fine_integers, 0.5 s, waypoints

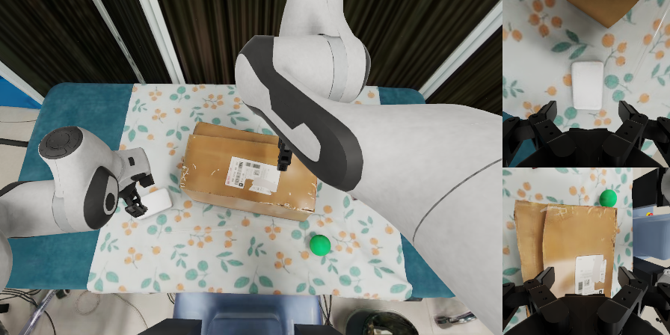R 513 -74 265, -35 4 -94, -93 10 35, 85. L 440 310 116, 0 0 -100, -90 -44 0, 85. Camera 256 -13 839, 36 2 -93, 4 -100 -1
51312,-7414,26512,19203,-21452,-3941,8496,44015,31014,11630,-26660,16618,79,8492

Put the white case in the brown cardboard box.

53748,-5265,25778,18719,-21267,-4498,8496,44034,30979,11457,-26677,16584,96,8492
